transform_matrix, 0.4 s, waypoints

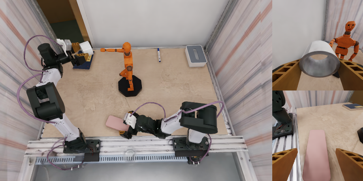R 111 67 64, 31 82 -47, 94 -35 0, 93. L 455 279 300, 49 -87 -2, -87 -49 5, 76. Camera -171 4 939, 50 -1 -87, -2 -100 0
right matrix: 0.164 0.936 0.312 0.111 0.443 -0.352 0.825 0.067 0.881 0.003 -0.472 0.064; gripper: 0.093
left matrix: 0.053 -0.868 0.494 0.455 0.004 -0.494 -0.869 0.279 0.999 0.048 -0.023 0.300; gripper: 0.076

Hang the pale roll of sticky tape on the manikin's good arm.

left matrix: -0.014 -0.890 0.456 0.443 -0.009 -0.456 -0.890 0.271 1.000 -0.017 -0.002 0.311; gripper: 0.069
